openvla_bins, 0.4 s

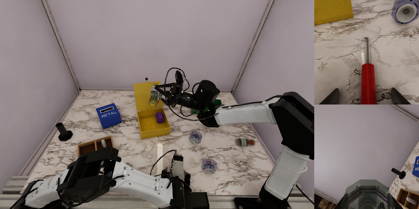R 2 -56 594, -95 -31 7, -4 34 94, 50. L 77 288 636, 10 -19 98, 99 11 -8, 66. Camera 643, 2 -76 -65

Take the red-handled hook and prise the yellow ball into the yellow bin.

125 139 140 180 134 113 21 128 128 128 128 128 128 70
